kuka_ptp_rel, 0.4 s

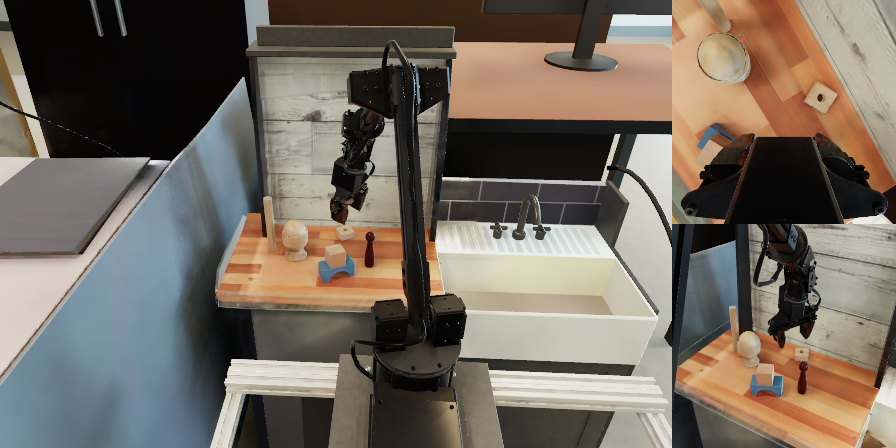R joints 13 28 6 11 45 -55, 377 104 100, 16 15 -97, 87 -49 7, 49. Camera -417 47 569, 84 8 -53, 9 -100 0

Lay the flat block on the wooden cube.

PTP_REL {A1 -0.15, A2 10.68, A3 -7.42, A4 -0.11, A5 -9.48, A6 25.63}
GRIP(50.3)
